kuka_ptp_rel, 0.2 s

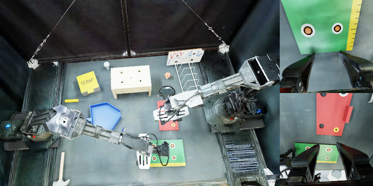R joints 5 -4 31 1 62 92, -39 -166 104, -1 -1 -100, 7 -100 1, 40. L joints -18 44 -24 0 71 -14, -162 -23 12, 0 2 -100, -100 8 0, 58. Camera -287 -20 983, 42 -2 -91, -9 -100 -2

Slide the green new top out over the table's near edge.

R: GRIP(40.5)
L: PTP_REL {A1 0.01, A2 1.06, A3 -2.02, A4 -0.01, A5 0.96, A6 0.01}
L: GRIP(59.0)
